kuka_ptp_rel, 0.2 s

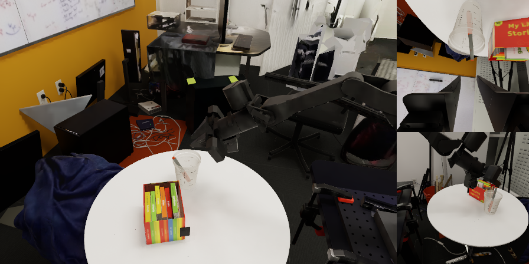R joints -19 126 89 3 -18 159, 584 -140 195, 84 4 -55, -14 98 -13, 31. Camera 475 464 650, 13 -81 -57, -98 -19 4

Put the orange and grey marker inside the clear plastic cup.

PTP_REL {A1 -0.19, A2 -2.23, A3 -0.69, A4 -1.52, A5 0.00, A6 0.01}
GRIP(30.6)
